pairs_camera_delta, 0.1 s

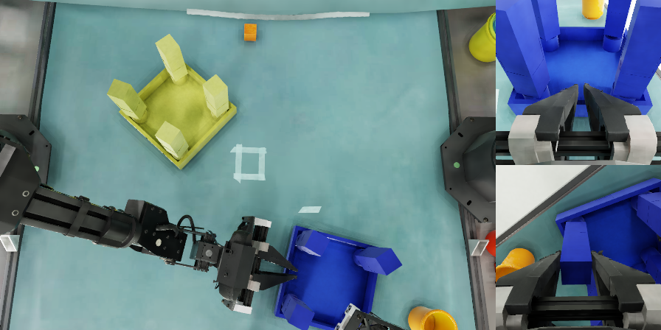R 185 255 510, -1 19 98, -82 -56 10, 31. L 70 186 603, 91 29 29, -24 95 -21, 5. Camera 668, 1 -21 -98

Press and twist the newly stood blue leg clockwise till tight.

R: position x=+1 y=-2 z=+12 rotation rx=+1.0 ry=+1.3 rz=+0.8 grip=-16 | L: position x=-7 y=+0 z=+14 rotation rx=+0.8 ry=-1.8 rz=+0.4 grip=-1
